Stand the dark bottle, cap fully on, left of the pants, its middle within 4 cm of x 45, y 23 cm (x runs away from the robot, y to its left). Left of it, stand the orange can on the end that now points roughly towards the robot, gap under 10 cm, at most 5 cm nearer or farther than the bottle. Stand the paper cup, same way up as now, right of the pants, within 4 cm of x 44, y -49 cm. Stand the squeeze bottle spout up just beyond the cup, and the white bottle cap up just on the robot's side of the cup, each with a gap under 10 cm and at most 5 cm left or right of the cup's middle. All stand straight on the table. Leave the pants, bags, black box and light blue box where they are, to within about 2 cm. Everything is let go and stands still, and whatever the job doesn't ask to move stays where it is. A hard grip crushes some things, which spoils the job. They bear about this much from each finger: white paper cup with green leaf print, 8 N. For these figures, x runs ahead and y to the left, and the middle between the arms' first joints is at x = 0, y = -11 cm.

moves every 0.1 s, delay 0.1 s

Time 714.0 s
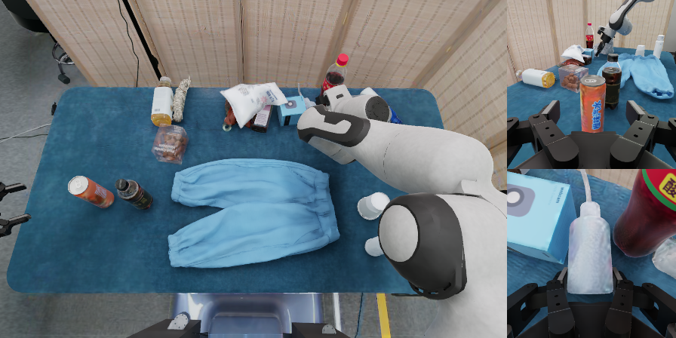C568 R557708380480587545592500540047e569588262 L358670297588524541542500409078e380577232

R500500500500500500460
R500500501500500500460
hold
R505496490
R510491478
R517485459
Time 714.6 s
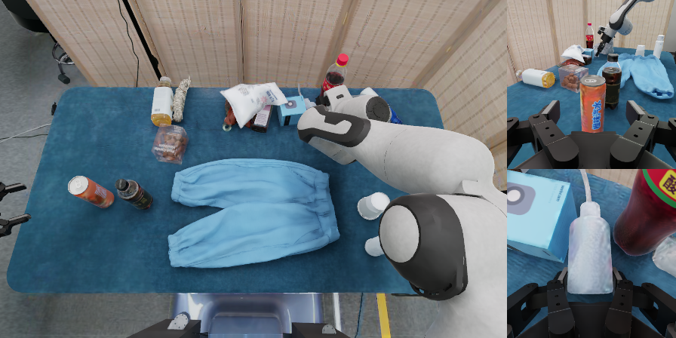C568 R557708379480587545592501539046e570587261 L358670297588524541542500409078e380577232

R522478444
R524478434501496499490
R524479428501494499490
R520488434502493499490
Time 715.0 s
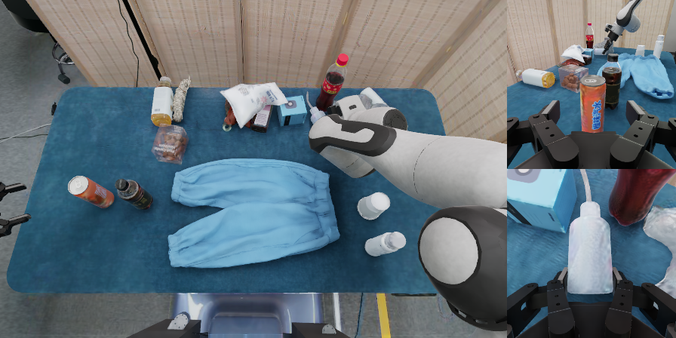C568 R564704366479587544592502539046e577579254 L358670297588524541542500409078e380577232

R516496442502493498490
R510504458502495498490
R505509472502496498490
R501511486502498499490
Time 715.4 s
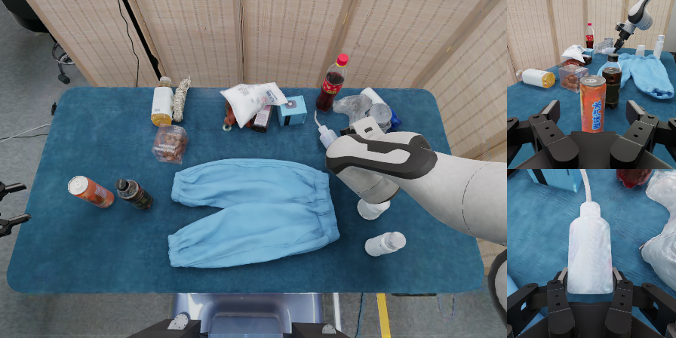C568 R569703348477587543590502544046e586572244 L358670297588524541542500409078e380577232

R500511496503498499490
R500511502503498499490
R500511506504498499490
R500509508504499500490
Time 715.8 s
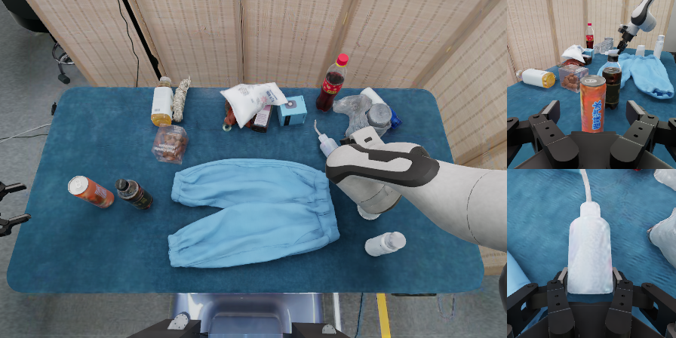C568 R569706342477588542590502544046e588572243 L358670297588524541542500409078e380577232

R500507510504499500490
R500505510504499500490
R500503510504498500490
R500502511504498500490
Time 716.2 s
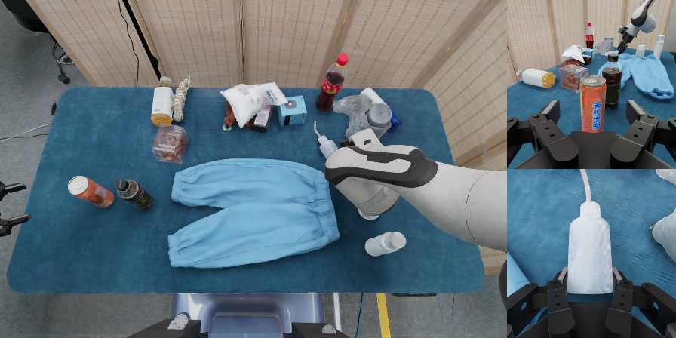C568 R569707342477588542590502544046e589574243 L358670297588524541542500409078e380577232

R501502510503498500490
R501503509503499500490
R501503509
R500502508
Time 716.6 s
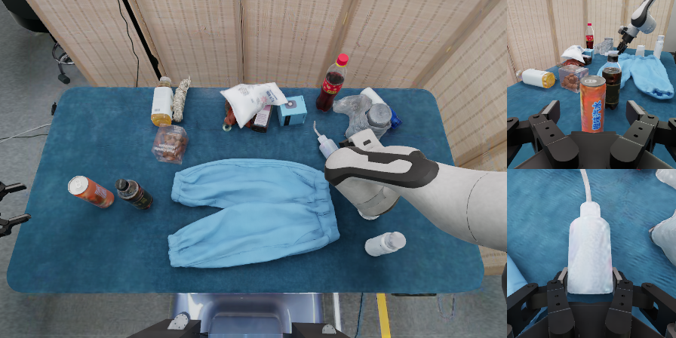C568 R569707343477587544589501545046e590575244 L358670297588524541542500409078e380577232

R500501506
R500500503
hold
hold
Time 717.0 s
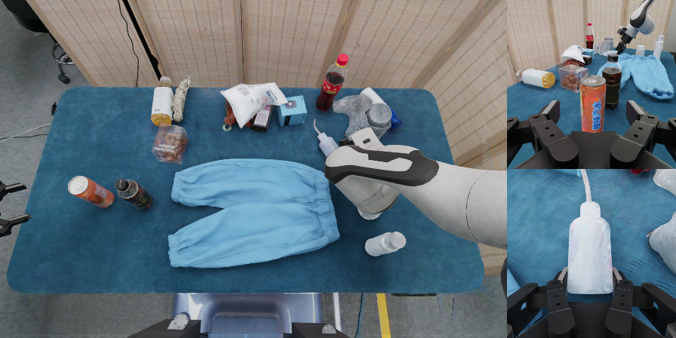C568 R570708345477586545589500545046e591576244 L358670297588524541542500409078e380577232

hold
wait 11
R500500498499500500534
R500499498499500500534
R500500498499500500534
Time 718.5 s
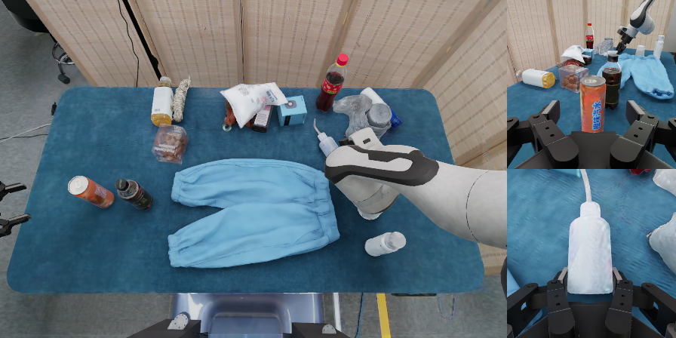C568 R569708345477586545589501545050e591576245 L358670297588524541542500409078e380577232

R500499499500500499526
R500497503495500497514
R499496506491500494500
R497493510484501491500
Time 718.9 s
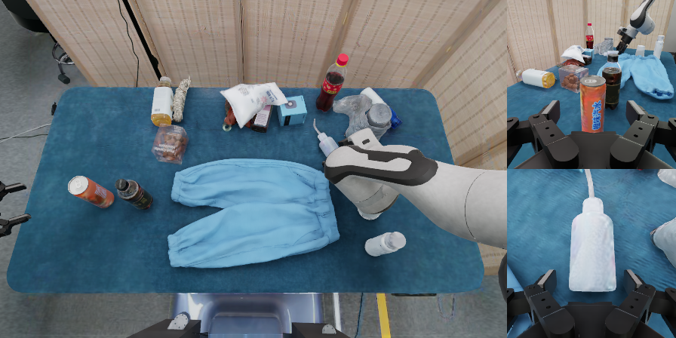C568 R569710344477588542589502546080e589575245 L358670297588524541542500409078e380577232

R494486517481502489500
R491482521479502487500
R490483522478502486500
R493491521477502486500
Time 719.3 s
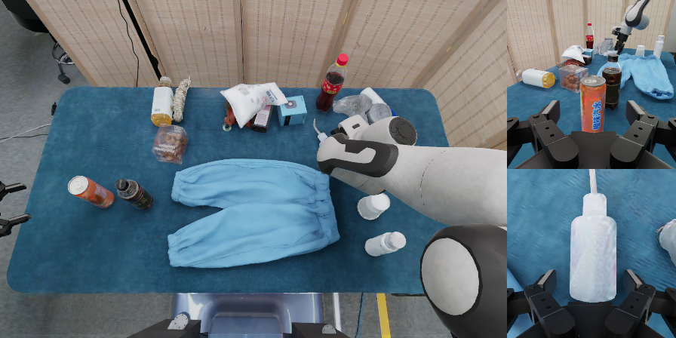C568 R568708345487597521588502547080e569571249 L358670297588524541542500409078e380577232

R497500520476503486500
R499507521477503487500
R500513524478502487500
R498517525480502488500
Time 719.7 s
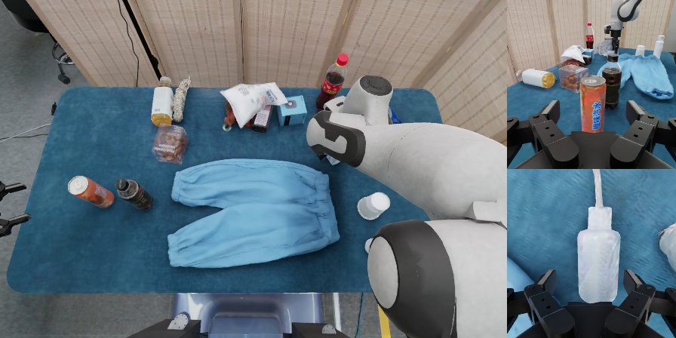C568 R566703346500600495589502546080e558573252 L358670297588524541542500409078e380577232

R497518525482501489500
R496517524486501491500
R495515523488501492500
R496512520493501494500
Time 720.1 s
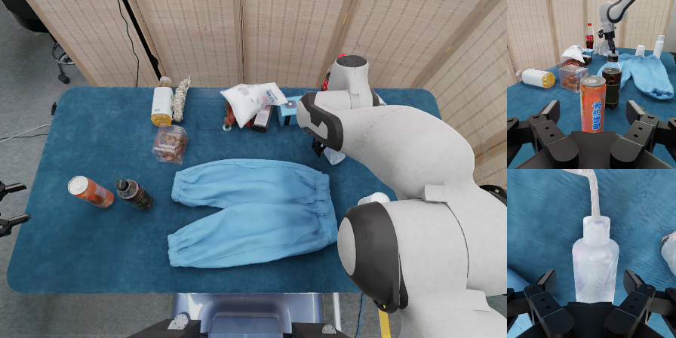C568 R566705349509597476589502545080e554584260 L358670297588524541542500409078e380577232

R497509517497501496500
R498507514
R498505510
R497504507
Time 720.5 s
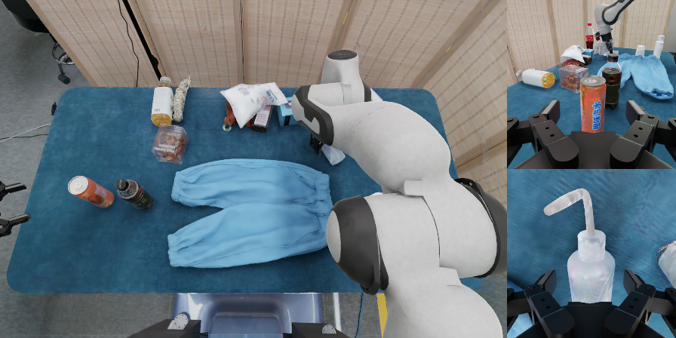C568 R566707352512595471590502544080e553590264 L358670297588524541542500409078e380577232

R496504507
R496505506
R497505505
R499504503
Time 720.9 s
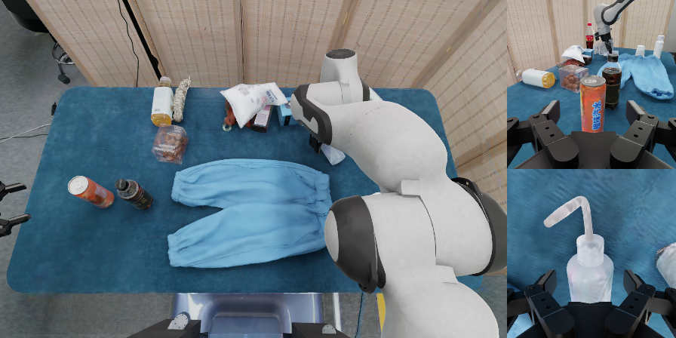C568 R565707353513595472590501544080e553591265 L358670297588524541542500409078e380577232

R500502501
hold
R501498499
R501497499
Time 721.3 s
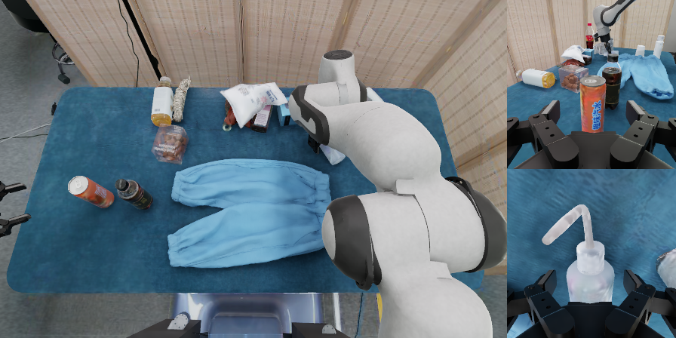C568 R565709354514595472590500544080e552593265 L358670297588524541542500409078e380577232

R500498499
R500498499
R500498498
R499498498
R500498498
R500498498
R500498498
R500498498
R500499498
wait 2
R500501498
R500501498
hold
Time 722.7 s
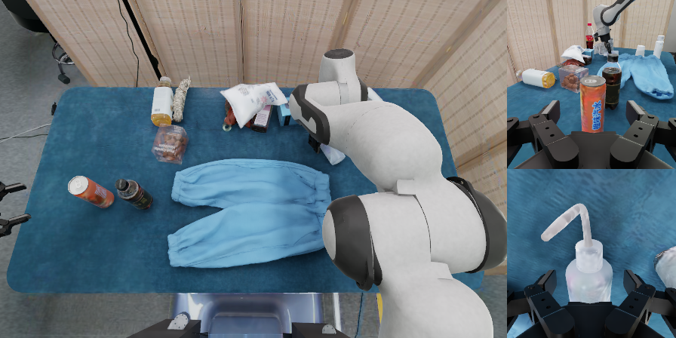C568 R565708354514595472590500544080e553592265 L358670297588524541542500409078e380577232

hold
R499499500500499500460
R499499501500499500460
R499500501500499500460
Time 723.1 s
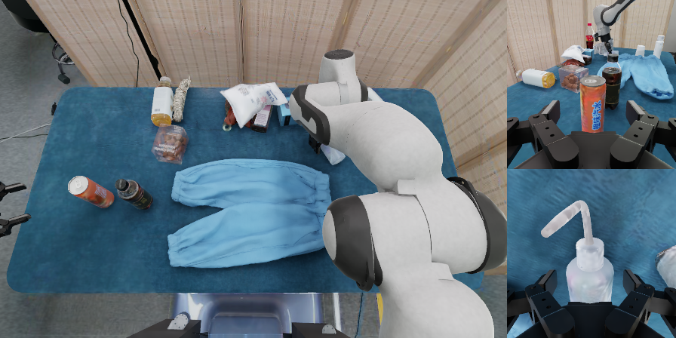C568 R565708354514595471590500544071e553592265 L358670297588524541542500409078e380577232

R499501501500500500460
R499501500500500500460
R499501500500500500460
R499501500500500500460
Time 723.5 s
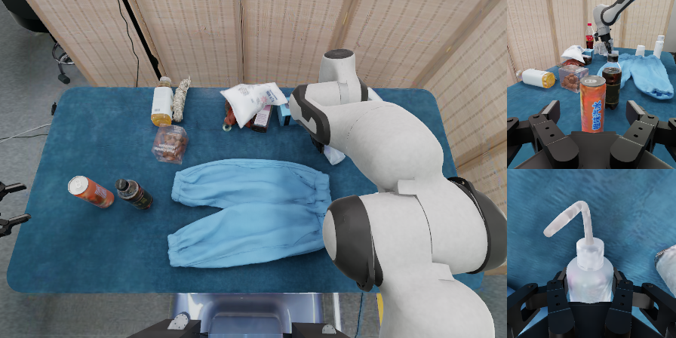C568 R565708354514595472590500544047e553592265 L358670297588524541542500409078e380577232

R499501500500500500460
R503486498
R506471496
R511452492504505496490
R515436489508510492490
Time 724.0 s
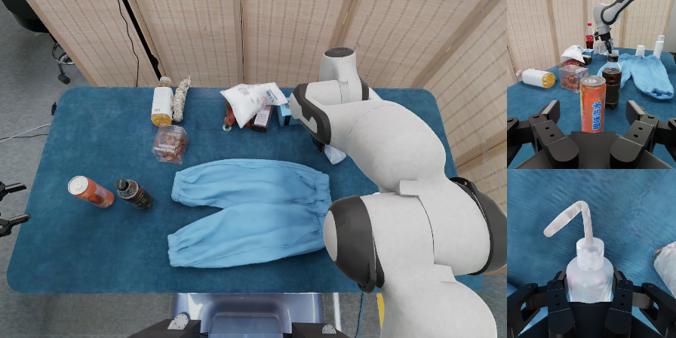C568 R566705354514595472590499544047e553590264 L358670297588524541542500409078e380577232

R517436487514516486490
R516441485519520483490
R512454484523522482490
R510464482525523482490
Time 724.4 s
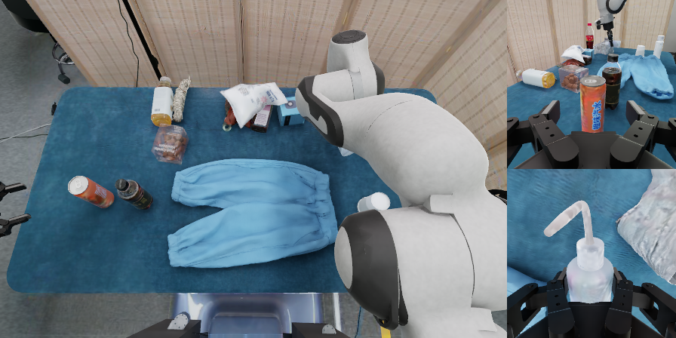C568 R571687353524596483594482529047e552577255 L358670297588524541542500409078e380577232

R511471482527522483490
R513474483529522485490
R515476484530521486490
R516476484531521487490
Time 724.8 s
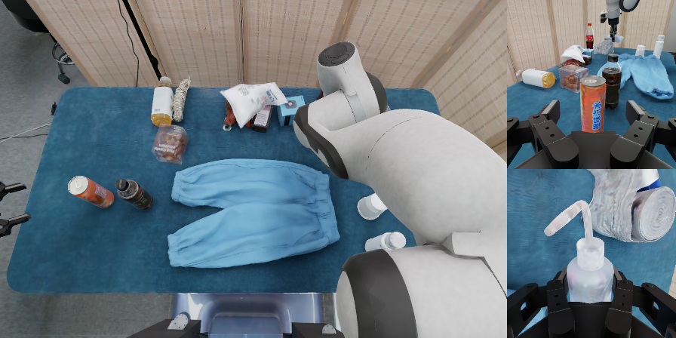C568 R574678350541591502591459501047e548566244 L358670297588524541542500409078e380577232

R517479484531521488490
R517481484532520490490
R518486484532520490490
R519490484532521491490
